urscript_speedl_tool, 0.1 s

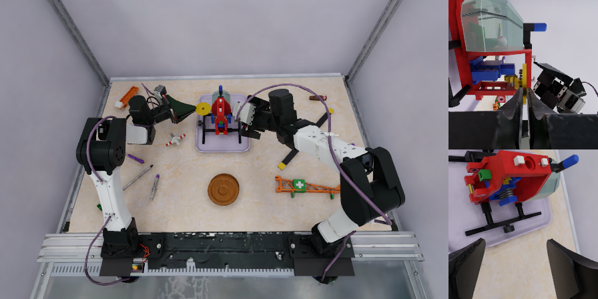R 64 699 523, -69 47 55, 24 -57 79, 77. L -137 713 581, 87 1 49, 1 -100 0, 5. Camera 855, -2 87 49, 100 2 0

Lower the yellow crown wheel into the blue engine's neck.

speedl(in_tool([0.000, 0.000, 0.000, 0.00, 0.00, 0.00]), a=5) # right
rq_move(28) # right
speedl(in_tool([-0.001, -0.004, 0.001, 0.00, 0.00, 0.00]), a=5) # left
rq_move(255) # left
